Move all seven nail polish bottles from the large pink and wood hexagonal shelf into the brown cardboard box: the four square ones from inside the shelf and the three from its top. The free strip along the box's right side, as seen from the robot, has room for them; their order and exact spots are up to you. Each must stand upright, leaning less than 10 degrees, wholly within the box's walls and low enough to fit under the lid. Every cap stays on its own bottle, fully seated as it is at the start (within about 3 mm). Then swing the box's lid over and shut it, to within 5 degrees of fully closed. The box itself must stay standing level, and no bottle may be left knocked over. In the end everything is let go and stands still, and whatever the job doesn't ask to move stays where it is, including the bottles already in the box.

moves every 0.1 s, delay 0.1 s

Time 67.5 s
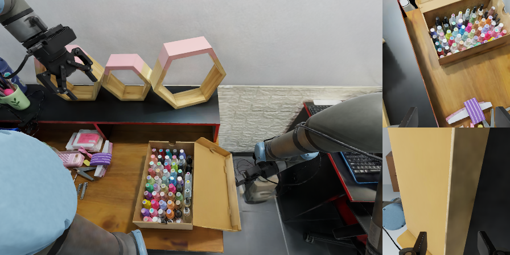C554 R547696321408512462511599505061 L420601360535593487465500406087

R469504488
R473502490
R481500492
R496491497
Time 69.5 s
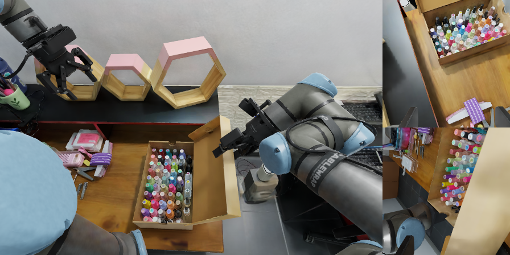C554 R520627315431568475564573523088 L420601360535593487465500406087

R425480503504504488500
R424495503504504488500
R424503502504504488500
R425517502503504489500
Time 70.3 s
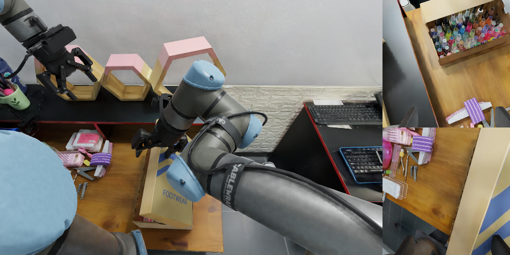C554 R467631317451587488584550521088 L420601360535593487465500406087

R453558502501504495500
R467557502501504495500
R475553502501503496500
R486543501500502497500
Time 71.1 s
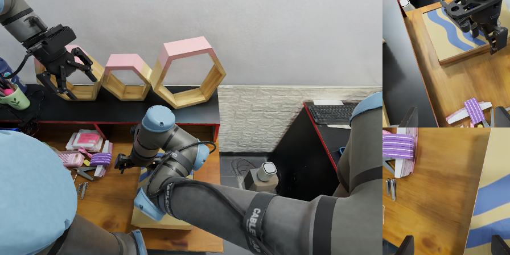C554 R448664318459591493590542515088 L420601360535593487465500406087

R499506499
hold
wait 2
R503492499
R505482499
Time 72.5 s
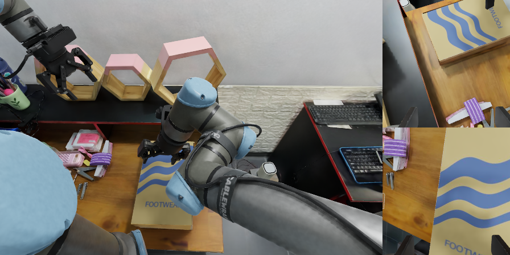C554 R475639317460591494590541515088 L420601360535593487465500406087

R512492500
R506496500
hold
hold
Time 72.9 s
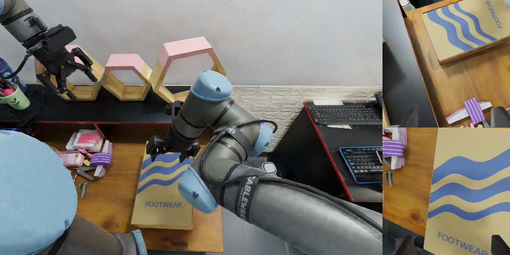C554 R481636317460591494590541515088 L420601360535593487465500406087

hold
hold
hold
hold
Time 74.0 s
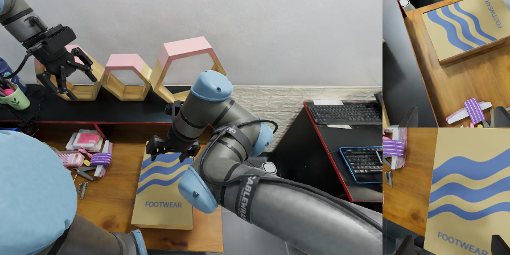C554 R481636317460591494590541515088 L420601360535593487465500406087

done
